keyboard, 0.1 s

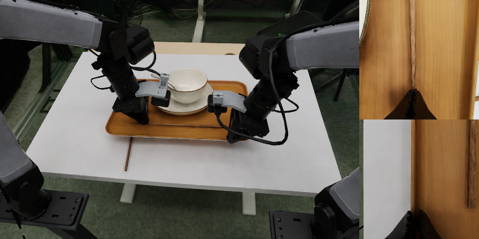R 95 497 342, -43 89 -13, 10 19 98, 9. L -123 505 411, 24 95 -19, -10 -17 -98, 3. Camera 560, -5 78 63, 100 6 0

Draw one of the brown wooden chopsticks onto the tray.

R> d1 s2 k1 x9 L> f1 z12
